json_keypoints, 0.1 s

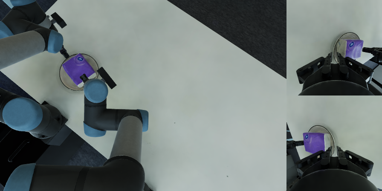R 243 182 63, 7 41 -91, -18 -89 -41, 18. L 288 383 66, -9 -41 -91, -18 -89 42, 18. Camera 159 -178 1059, 19 15 -97, 62 -78 0
{"right": {"points": [234.2, 132.7, 171.8, 246.0, 198.7, 70.5, 239.3, 164.8, 54.8]}, "left": {"points": [298.3, 431.8, 174.5, 284.1, 365.6, 73.6, 291.0, 399.5, 57.6]}}

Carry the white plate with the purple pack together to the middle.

{"right": {"points": [235.2, 131.6, 172.6, 247.7, 197.8, 71.6, 240.9, 163.9, 55.6]}, "left": {"points": [297.3, 433.3, 174.8, 283.4, 366.9, 73.9, 290.3, 400.8, 57.9]}}
